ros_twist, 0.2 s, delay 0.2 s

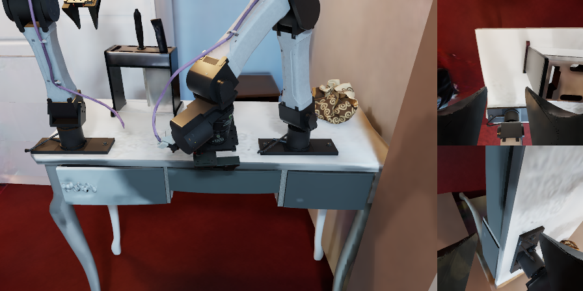R -109 -113 54, 50 10 -86, 85 12 51, 82. L 268 310 282, 48 -3 -88, -5 -100 0, 50. Camera -810 -101 489, 86 1 -51, 1 -100 0

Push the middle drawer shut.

right_twist: {linear: {x: 0.001, y: -0.001, z: -0.004}, angular: {x: 0.00, y: 0.00, z: 0.00}}
right_gripper: {position: 0.087}
left_twist: {linear: {x: 0.000, y: 0.000, z: 0.000}, angular: {x: 0.00, y: 0.00, z: 0.00}}
left_gripper: {position: 0.051}
